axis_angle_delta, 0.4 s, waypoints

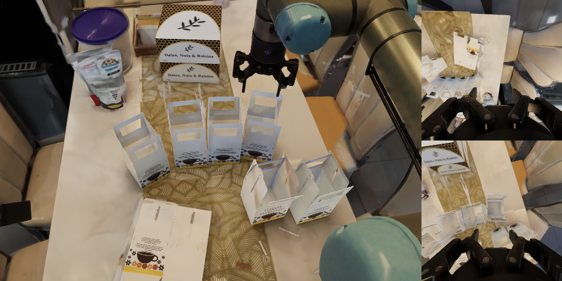R 669 -158 328, 0 0 -100, -35 -94 0, 79. L 376 343 436, 48 -1 -88, 1 100 -1, 88. Camera 130 50 902, 58 -9 -81, -15 -99 0

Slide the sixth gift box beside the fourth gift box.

right position: -1.7 -0.1 1.7; gripper: 8.8
